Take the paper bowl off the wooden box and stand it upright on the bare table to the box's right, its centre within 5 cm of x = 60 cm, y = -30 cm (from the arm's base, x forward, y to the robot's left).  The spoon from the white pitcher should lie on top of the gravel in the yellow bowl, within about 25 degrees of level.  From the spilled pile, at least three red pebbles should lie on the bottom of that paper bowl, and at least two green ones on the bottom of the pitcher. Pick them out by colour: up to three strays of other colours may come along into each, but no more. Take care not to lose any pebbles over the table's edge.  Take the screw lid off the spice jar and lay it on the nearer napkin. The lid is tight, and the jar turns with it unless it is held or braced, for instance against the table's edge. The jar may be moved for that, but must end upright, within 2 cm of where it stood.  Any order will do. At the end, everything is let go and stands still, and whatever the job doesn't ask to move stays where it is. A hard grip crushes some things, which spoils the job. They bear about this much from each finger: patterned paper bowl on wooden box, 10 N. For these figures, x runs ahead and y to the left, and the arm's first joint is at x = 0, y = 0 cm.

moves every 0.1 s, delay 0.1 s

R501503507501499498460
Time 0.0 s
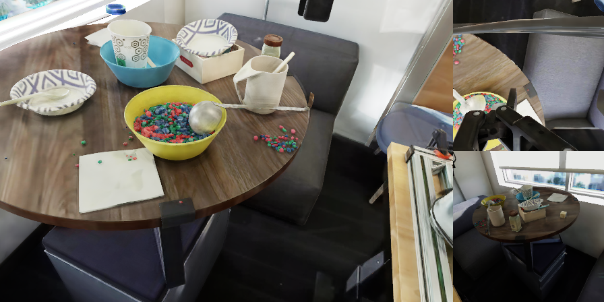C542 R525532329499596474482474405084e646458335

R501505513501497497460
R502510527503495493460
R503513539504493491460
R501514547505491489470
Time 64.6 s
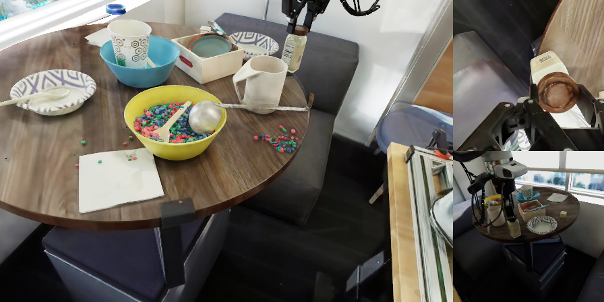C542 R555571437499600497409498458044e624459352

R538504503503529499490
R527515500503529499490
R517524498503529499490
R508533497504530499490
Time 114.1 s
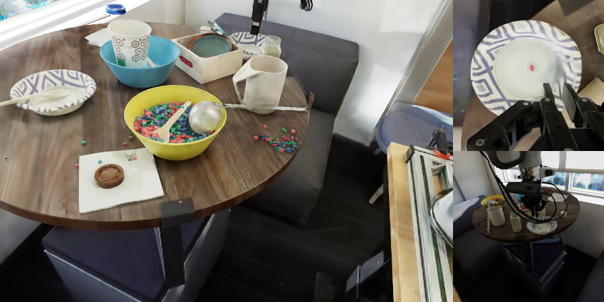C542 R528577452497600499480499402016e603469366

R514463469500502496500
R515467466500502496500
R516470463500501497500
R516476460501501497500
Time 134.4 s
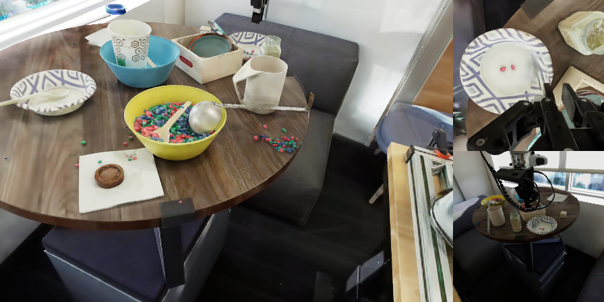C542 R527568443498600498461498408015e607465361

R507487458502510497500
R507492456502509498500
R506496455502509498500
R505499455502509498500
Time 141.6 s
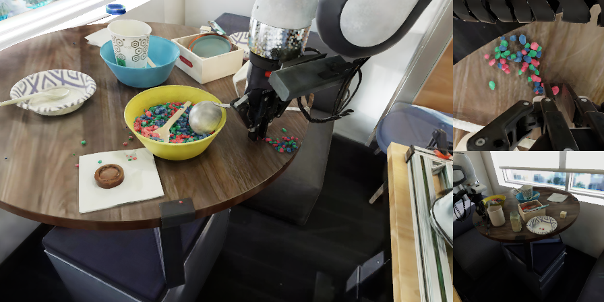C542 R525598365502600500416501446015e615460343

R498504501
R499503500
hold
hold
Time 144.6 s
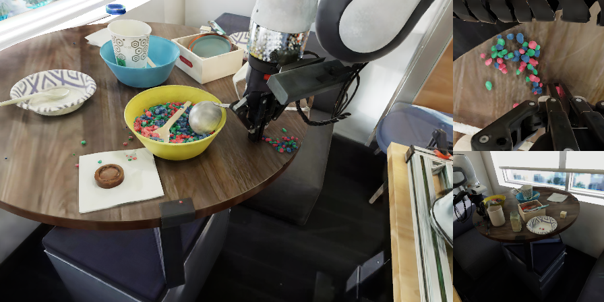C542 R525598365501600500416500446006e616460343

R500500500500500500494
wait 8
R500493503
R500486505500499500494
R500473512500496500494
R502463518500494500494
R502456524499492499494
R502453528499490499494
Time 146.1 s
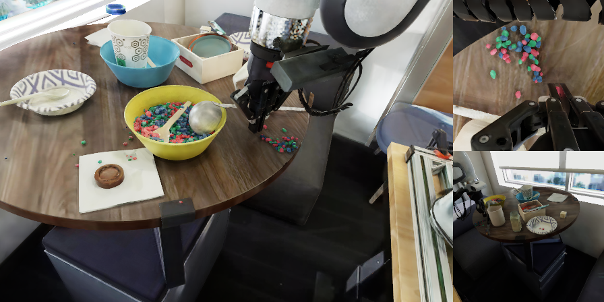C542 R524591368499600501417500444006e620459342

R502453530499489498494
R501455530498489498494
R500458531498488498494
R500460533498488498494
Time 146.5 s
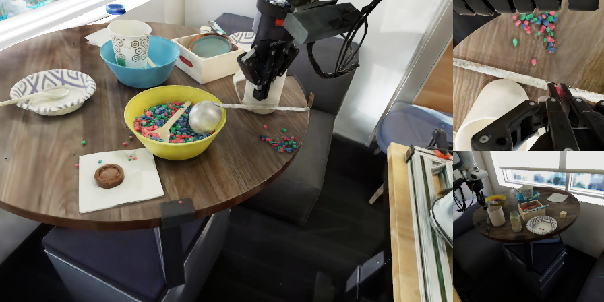C542 R525578377499600501423500437006e627458341

R500464537498488498494
R499468540498488498494
R499473544498487498494
R499478546498487498494
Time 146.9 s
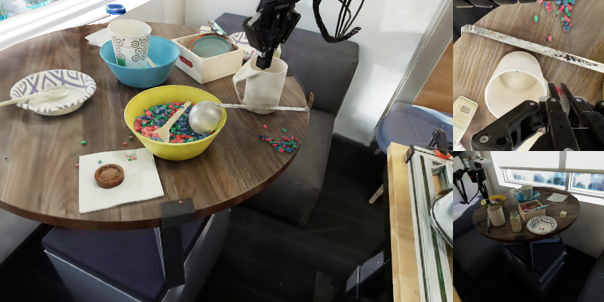C542 R525567387499600501429500430006e629458341

R499484549498487498494
R497490551498487498494
R496495552498487497494
R494499553498488497494
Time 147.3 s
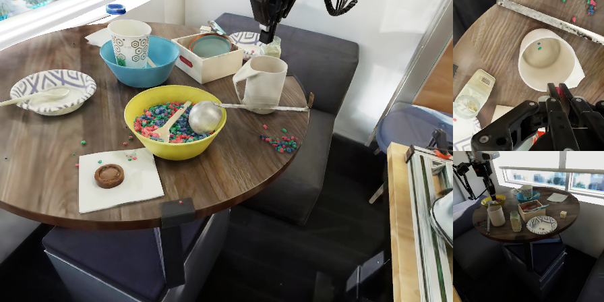C542 R527562401498600501436499423006e628458344

R493502554498488497494
R493503554498488497494
R493506554498487497494
R493508554497487497494
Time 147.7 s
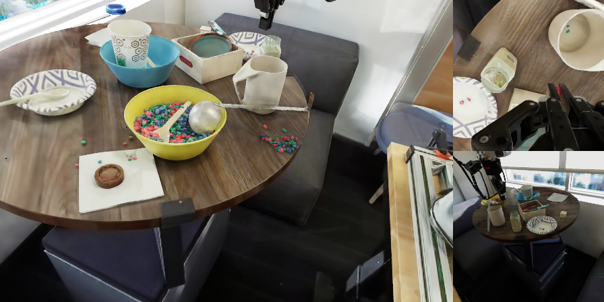C542 R527561416498600502444501417006e623459348

R492512553497487498494
R491515552497488498494
R490520550496488499494
R489524549496488499494
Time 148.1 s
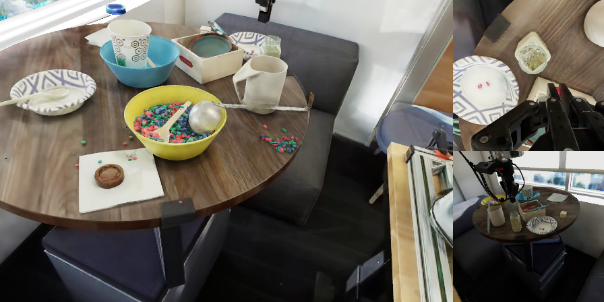C542 R528564430500600503452503412006e616461353

R489529547496488500494
R489532547497488500494
R488535546497488501494
R487537546498488501494
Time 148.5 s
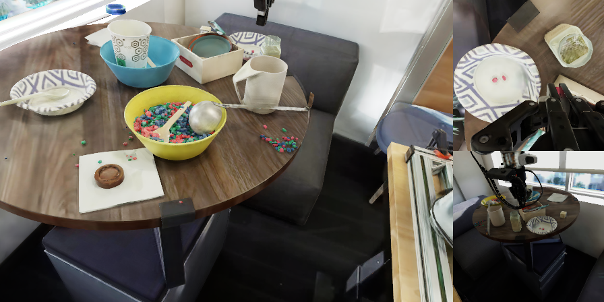C542 R529571442502600501461502408006e608465360

R487538547498488501494
R487539546498489501494
R487530536498491502494
R487528533498492502494
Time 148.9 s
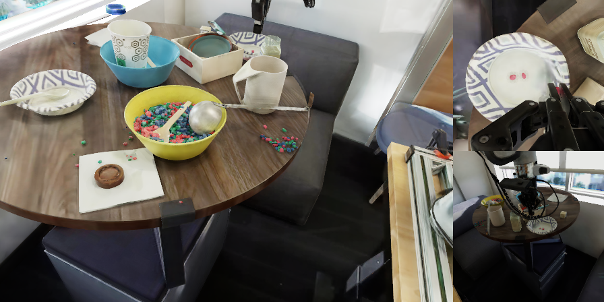C542 R529580452502600501469501405006e601470366

R487526529499492502494
R487524528499492502494
R487520522499494502494
R487520518498495503494
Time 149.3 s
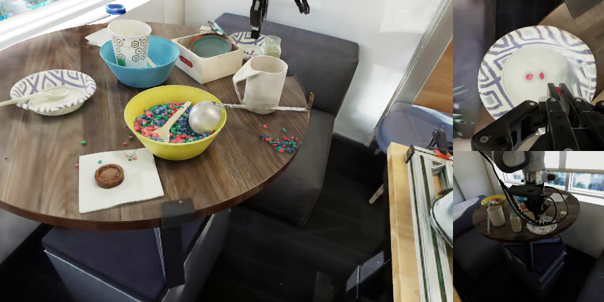C542 R529586458503600501474502404006e597474371

R487519515498495503494
R488519514498495503494
R489518513499496503494
R488518512499496503494
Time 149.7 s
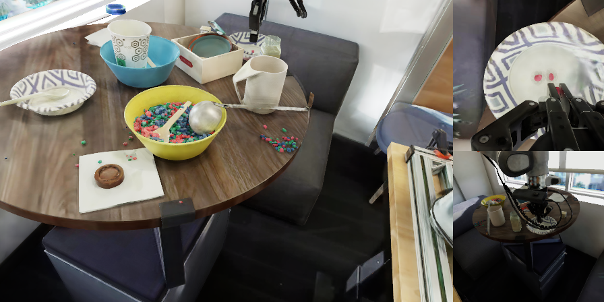C542 R529589460503600501475501403006e596476373

R488515510499496503494
R488515509498497503494
R488515508498497503494
R489515508498497503494
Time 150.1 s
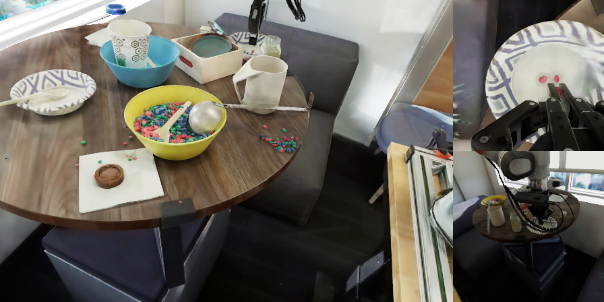C542 R529591462503600501476501403006e594477374

R489514507499497503494
R489512507499497503494
R489510506499497503494
R489508506498497503494
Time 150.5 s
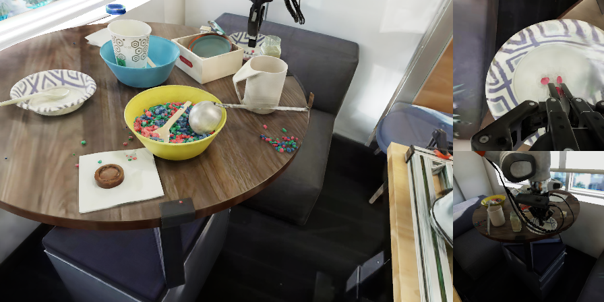C542 R529593462503600501477502403006e594478375

R490508506498497503494
R490508506498497503494
R492507505
R494506504
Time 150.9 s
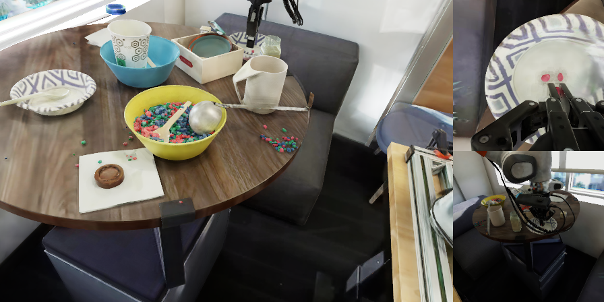C542 R527594463501600500478500402006e593479375

R496503502
R497500501
hold
R501498499
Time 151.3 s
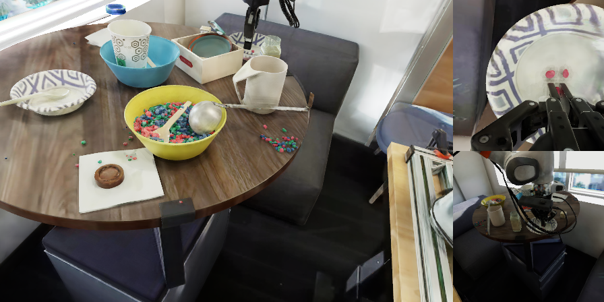C542 R526595464500600499479499402006e592480377

R502498498
R502499498
R502499498
R502499498
R502499498
R502499498
R502499498
R502499498
R502499498
R502499498
R502499498
R502499497
R502499497
R502499498500501499514
R501499498500501499509
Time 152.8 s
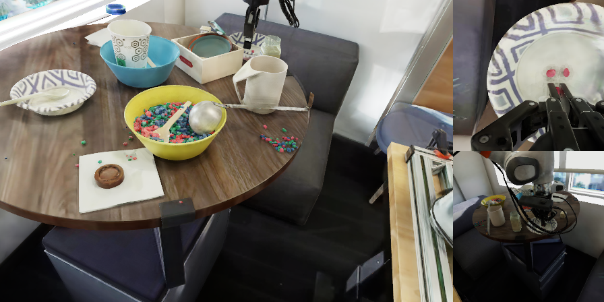C542 R526595464500600499479499402006e592480377

R501499498500501499509
hold
hold
hold
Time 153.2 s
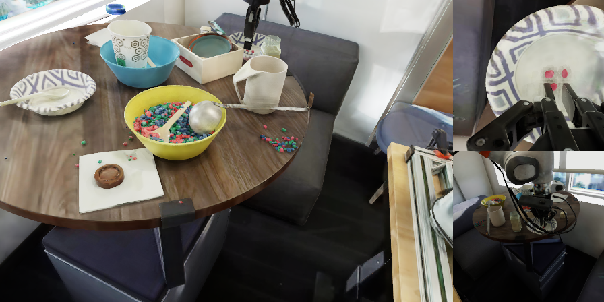C542 R526595463500600499479499402014e592480376

hold
hold
hold
hold
R501493500
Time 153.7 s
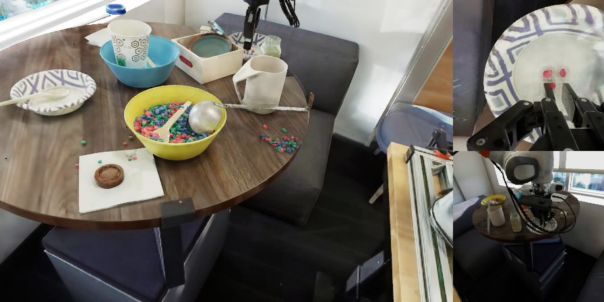C542 R526595463500600499478499402014e592480376

R502486498
R503474492
R504464487501501500500
R506459480501503500500
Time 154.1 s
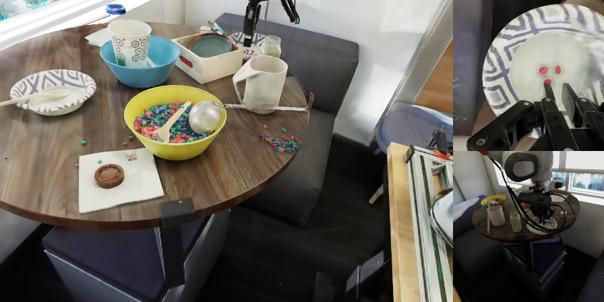C542 R525590461500600499478499402014e594477374

R509458474501503500500
R510459470501504499500
R511462468501504499500
R511465466501504499500
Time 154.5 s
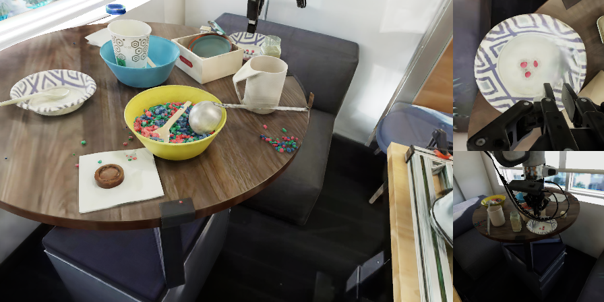C542 R526577454500600499474499403014e600471368

R511468465501504500500
R512473462500504500500
R513477460500504500500
R513482457501504500500
